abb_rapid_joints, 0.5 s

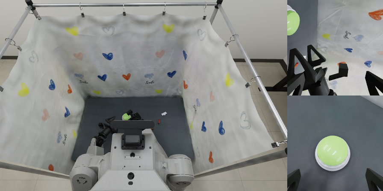R joints 8 -8 29 112 10 -52 19, 462 56 90, 56 49 -67, 66 -75 0, 89. L joints -36 10 6 -128 127 25 -24, 397 160 186, 82 -55 -18, 35 22 91, 89. Camera -87 -35 1385, 52 -2 -86, -1 -100 2
T_ROB_R: MoveAbsJ [7.9,-8.2,28.8,112.1,9.9,-52.2,18.9], vmax, fine, tool0;
T_ROB_R: g_MoveTo 89.1;
T_ROB_L: MoveAbsJ [-35.6,9.7,5.5,-127.8,126.6,24.8,-24.4], vmax, fine, tool0;
T_ROB_L: g_MoveTo 89.0;

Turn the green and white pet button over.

T_ROB_R: MoveAbsJ [7.4,-6.0,28.4,108.9,12.6,-50.2,20.4], vmax, fine, tool0;
T_ROB_R: g_MoveTo 89.7;
T_ROB_L: MoveAbsJ [-37.0,5.4,6.5,-130.0,128.4,23.7,-29.7], vmax, fine, tool0;
T_ROB_L: g_MoveTo 89.7;
